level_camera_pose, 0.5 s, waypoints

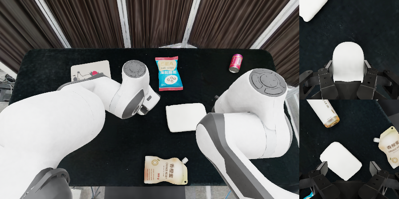R 229 641 160, 0 100 0, -65 0 -76, 85. L -40 801 282, 0 100 0, -64 0 -77, 57. Camera 864, 1 93 36, 100 -1 0
R557660290500600500435500424085 L490700321500600500436500423057

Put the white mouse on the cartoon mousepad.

L447700344500600500436500423017
